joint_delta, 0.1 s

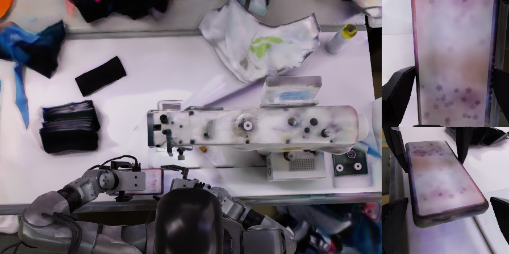R joints -9 -21 53 -16 -1 9 21, 128 94 51, 24 92 -32, 97 -25 0, 81. L joints 47 117 13 -34 -36 8 -25, 129 179 47, -2 -36 -93, -100 0 2, 75. Camera 125 8 1104, 15 0 -99, 0 -100 0

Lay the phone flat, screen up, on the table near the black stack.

R503493498496501506502501 L497495499495503500498475
